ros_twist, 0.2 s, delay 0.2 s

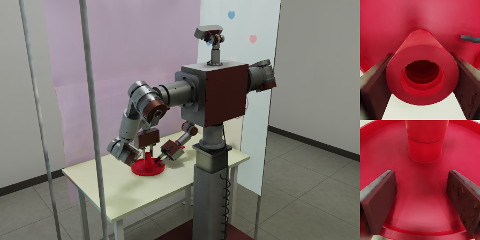R 383 72 22, 14 84 -53, 99 -16 0, 45. L 397 137 84, -1 -1 -100, 0 -100 1, 41. Camera -1038 1079 935, 72 -60 -34, -64 -77 0

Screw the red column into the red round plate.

right_twist: {linear: {x: -0.003, y: -0.006, z: -0.009}, angular: {x: -0.07, y: 0.02, z: -0.01}}
right_gripper: {position: 0.045}
left_twist: {linear: {x: 0.009, y: 0.009, z: -0.006}, angular: {x: 0.00, y: -0.02, z: -2.02}}
left_gripper: {position: 0.040}
